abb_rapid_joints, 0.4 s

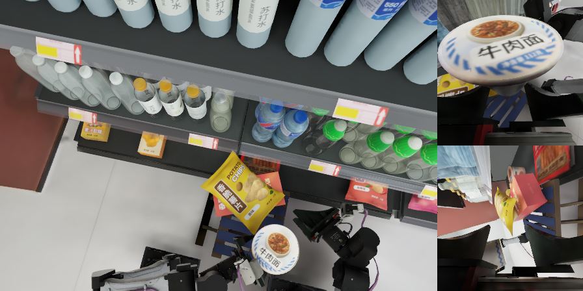R joints -7 62 60 -33 -52 61, 276 -132 313, 60 72 -36, -23 -27 -93, 87. L joints -70 52 57 -11 -20 -2, 161 -36 359, 63 -77 -10, -78 -63 0, 81. Camera 218 113 1262, 23 5 -97, 22 -97 0
T_ROB_R: MoveAbsJ [-7.2,62.1,60.0,-33.2,-51.7,60.9], vmax, fine, tool0;
T_ROB_R: g_MoveTo 86.6;
T_ROB_L: MoveAbsJ [-70.4,51.5,56.8,-11.2,-19.6,-1.7], vmax, fine, tool0;
T_ROB_L: g_MoveTo 81.0;

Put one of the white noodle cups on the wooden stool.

T_ROB_R: g_MoveTo 87.0;
T_ROB_L: MoveAbsJ [-79.7,55.7,47.1,0.2,-29.9,-4.2], vmax, fine, tool0;
T_ROB_L: g_MoveTo 65.3;
